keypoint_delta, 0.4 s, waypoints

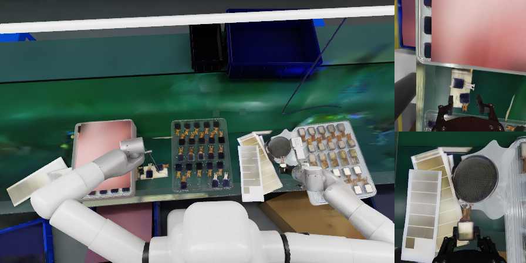R 407 1153 292, -7 91 40, 99 2 11, 33. L -254 1149 300, -9 100 -2, -24 0 97, 46. Camera 1271, 0 93 38, 100 0 0

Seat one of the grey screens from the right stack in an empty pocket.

R330528517503498502482499502 L500500500499501504501500495
